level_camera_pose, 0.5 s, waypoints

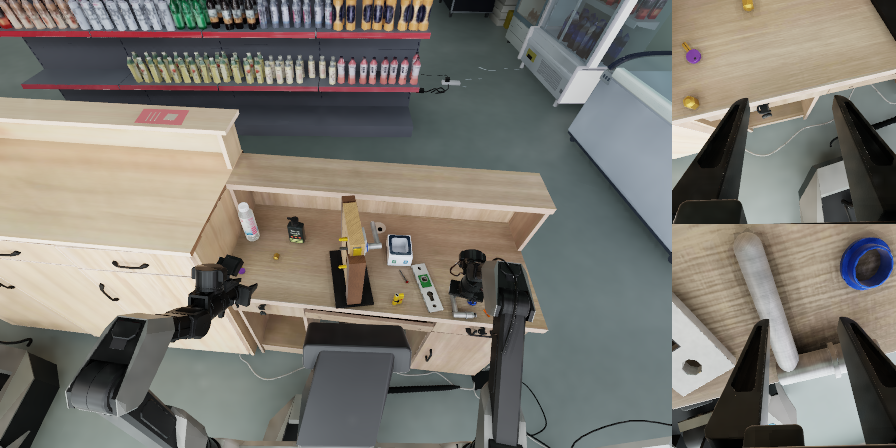R 430 964 494, 14 97 18, 94 -7 -33, 38. L -253 754 430, 24 63 74, 95 2 -32, 47. Camera 1013, 0 76 65, 100 0 0
R607741374514597518594493467038 L437688358524563574595502468047

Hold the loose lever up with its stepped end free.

R604738375511597523599491490036 L437689357524563574595502468047
